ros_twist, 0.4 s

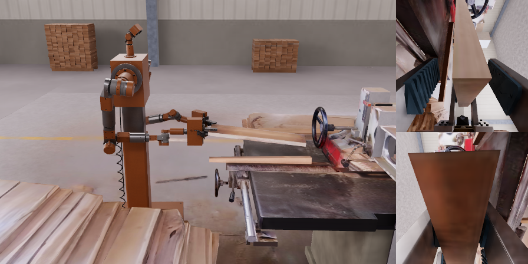R 480 -140 131, 100 -8 1, 1 1 -100, 23. L 479 -58 128, 74 -67 1, 0 1 100, 51. Base. Camera 358 -2085 841, 1 94 -34, 100 -1 0

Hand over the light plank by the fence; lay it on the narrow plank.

right_twist: {linear: {x: 0.000, y: -0.001, z: 0.001}, angular: {x: -0.06, y: 0.00, z: 0.00}}
right_gripper: {position: 0.000}
left_twist: {linear: {x: 0.039, y: -0.032, z: 0.005}, angular: {x: -0.05, y: 0.02, z: 0.01}}
left_gripper: {position: 0.000}
cmd_vel: {linear: {x: 0.000, y: 0.000}, angular: {z: 0.000}}
